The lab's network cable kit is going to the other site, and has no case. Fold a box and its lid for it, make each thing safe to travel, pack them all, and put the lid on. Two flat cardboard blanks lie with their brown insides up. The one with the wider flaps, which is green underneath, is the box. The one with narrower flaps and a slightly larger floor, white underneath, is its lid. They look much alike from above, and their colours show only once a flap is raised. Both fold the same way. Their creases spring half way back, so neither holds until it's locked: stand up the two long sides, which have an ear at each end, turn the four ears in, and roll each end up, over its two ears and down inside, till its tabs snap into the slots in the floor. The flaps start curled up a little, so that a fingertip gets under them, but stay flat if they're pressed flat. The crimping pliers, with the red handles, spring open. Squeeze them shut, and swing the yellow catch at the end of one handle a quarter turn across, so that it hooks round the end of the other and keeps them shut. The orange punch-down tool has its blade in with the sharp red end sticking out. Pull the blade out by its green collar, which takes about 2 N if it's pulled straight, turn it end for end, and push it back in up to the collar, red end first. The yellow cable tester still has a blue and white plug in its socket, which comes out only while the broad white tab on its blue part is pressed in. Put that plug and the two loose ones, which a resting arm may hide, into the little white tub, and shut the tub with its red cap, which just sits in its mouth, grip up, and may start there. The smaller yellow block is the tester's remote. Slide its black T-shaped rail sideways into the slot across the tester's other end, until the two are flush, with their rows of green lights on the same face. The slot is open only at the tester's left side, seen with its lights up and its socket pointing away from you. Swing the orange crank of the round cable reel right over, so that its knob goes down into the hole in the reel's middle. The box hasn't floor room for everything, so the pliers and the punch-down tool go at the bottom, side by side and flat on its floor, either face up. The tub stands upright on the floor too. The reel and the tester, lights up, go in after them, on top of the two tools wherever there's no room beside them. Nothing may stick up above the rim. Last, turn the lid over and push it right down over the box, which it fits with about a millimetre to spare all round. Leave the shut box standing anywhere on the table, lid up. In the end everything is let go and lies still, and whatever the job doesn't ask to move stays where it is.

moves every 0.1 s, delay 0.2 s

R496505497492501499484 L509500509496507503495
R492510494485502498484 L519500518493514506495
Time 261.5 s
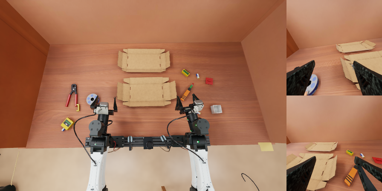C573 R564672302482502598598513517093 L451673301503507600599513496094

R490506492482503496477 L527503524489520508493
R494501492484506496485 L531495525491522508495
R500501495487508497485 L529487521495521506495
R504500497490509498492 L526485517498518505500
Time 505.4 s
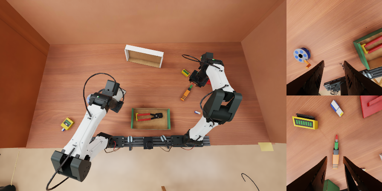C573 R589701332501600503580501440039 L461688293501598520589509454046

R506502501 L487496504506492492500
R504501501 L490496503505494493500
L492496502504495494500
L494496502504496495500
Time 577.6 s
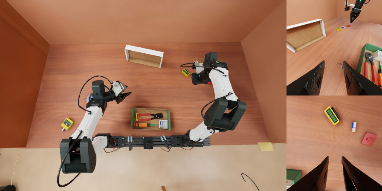C573 R592693335501599516599498511032 L483683315577544547552499415044

R523506528501495503500
R515505519500496503500
R511509516500496502500
R508512514501497502500
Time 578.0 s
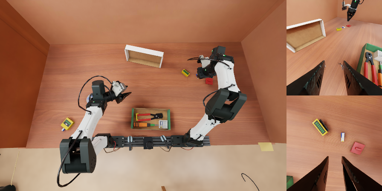C573 R600694344500598518599497513032 L483683315577544547552499415044

R508514514501497503500
R508513512501498503500
R507510511501498503500
R504508510
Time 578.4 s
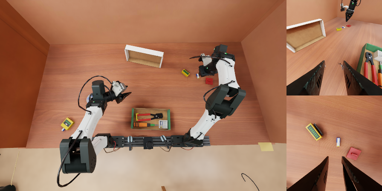C573 R604697349500598518599497516032 L483683315577544547552499415044

R503507509
R502507508501499502500
R503507507
R502506505
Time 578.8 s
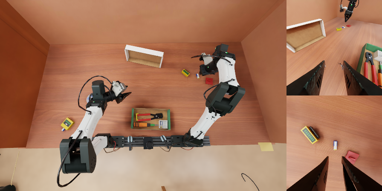C573 R606699352499598519598497517032 L483683315577544547552499415044

R499505501
R497505497499500502500
R496505496
R496505496
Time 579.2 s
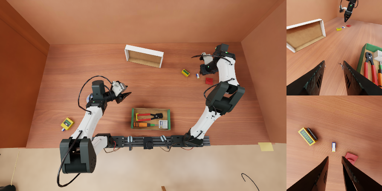C573 R607700353499598520598497518032 L483683315577544547552499415044

R496505496
R496505496
R496505496
R496505496
R496505496
R497504496
R498503497
R498501499
hold
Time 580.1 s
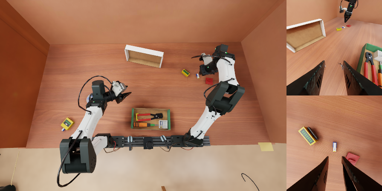C573 R607701352498598519598498518032 L483683315577544547552499415044

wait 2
R500515499498502501500
R500529499497504501500
R500535499496505502500
R498536498496505502500
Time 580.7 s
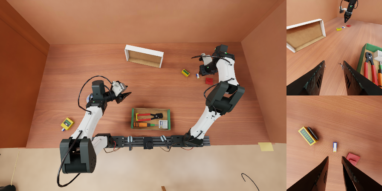C573 R607703353498598520598498518032 L483683315577544547552499415044

R498530500497504501500
R498520501498503500500
R497518501
R497518501
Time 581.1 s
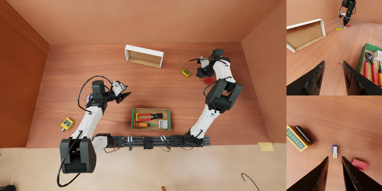C573 R607712353497598517599500515032 L483683315577544547552499415044

R498519501
R497518500
R497513500
R499504502500500499500
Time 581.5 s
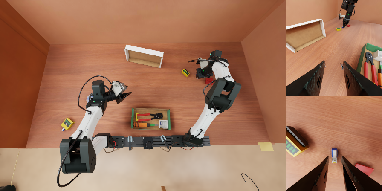C573 R607716353497598518599500514032 L483683315577544547552499415044

R502497506502500499500
R501497505
R501497505
R500497505
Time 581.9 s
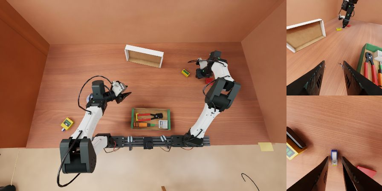C573 R607717354498598518599500514032 L483683315577544547552499415044

R500497505
R500497505
R500497505
R501497505
R501497504
R501498504
R501498503
R501498503
R501498503
R501498503
R501498503
R501498503
R501498503
R500498502
R500499501
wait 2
R500500501500500499468
R500500501500500499468
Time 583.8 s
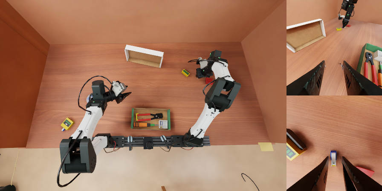C573 R607716355498598519599500514032 L483683315577544547552499415044

R500500501500500499487
R500500501500500499487
R500500500500500499487
hold
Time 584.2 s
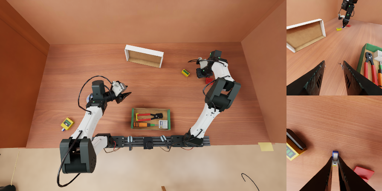C573 R607716355498598519599500514013 L483683315577544547552499415044

hold
R499487500
R498474501501500499490
R497463503
R496456503504500498490
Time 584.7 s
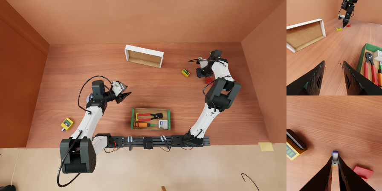C573 R607715355498598519599500514013 L483683315577544547552499415044

R493443497505501497490
R488431488504502497490
R483440480504503498490
R480456475504504498490
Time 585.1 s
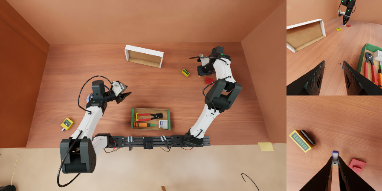C573 R605704352497599516599500514013 L483683315577544547552499415044

R476476463500504499490
R482491470498503500490
R482496471499504500490
R480497467500504500490
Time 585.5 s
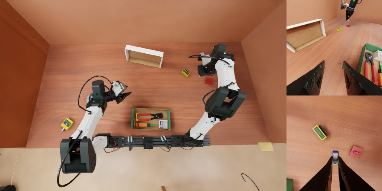C573 R598693345499598519599499513013 L483683315577544547552499415044

R474496460500504500490
R472493460501504499490
R473495460501504499490
R474497460500505500490
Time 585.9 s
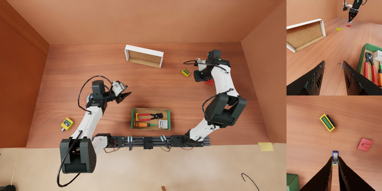C573 R592694336499598519599499511013 L483683315577544547552499415044

R475499460500505500490
R475500460500505500490
R475500460500505500490
R476500460500505500490
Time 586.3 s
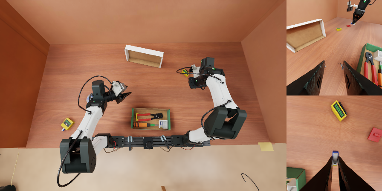C573 R583693325499598519600499509013 L483683315577544547552499415044

R476501460500505499490
R476502459500506499490
R477503459499506499490
R478504459499507500490
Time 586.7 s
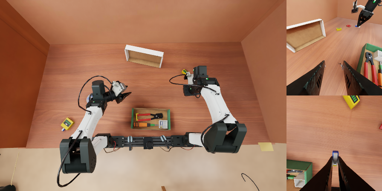C573 R573693313499598520600499508013 L483683315577544547552499415044

R479505457498507499490
R488504467498506499490
R488504468498507499490
R486505465498507499490
